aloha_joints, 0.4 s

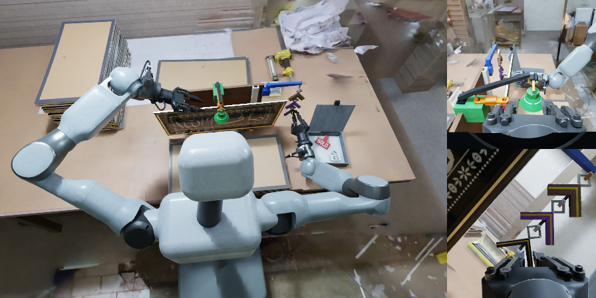R joints -25 4 -54 98 25 25 50, 562 -462 140, 99 6 11, -4 -70 71, 17. L joints 99 44 -84 -97 -95 20 55, 428 1 425, 0 -86 -50, -100 0 0, 41. Camera -193 -37 1215, 47 -3 -88, -9 -100 -1
[1.737, 0.767, -1.465, -1.685, -1.656, 0.343, 0.961, 0.45, -0.438, 0.063, -0.937, 1.712, 0.436, 0.433, 0.866, 0.19]

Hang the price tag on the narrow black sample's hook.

[1.737, 0.767, -1.465, -1.685, -1.656, 0.343, 0.961, 0.46, -0.467, 0.012, -0.960, 1.763, 0.416, 0.452, 0.909, 0.19]
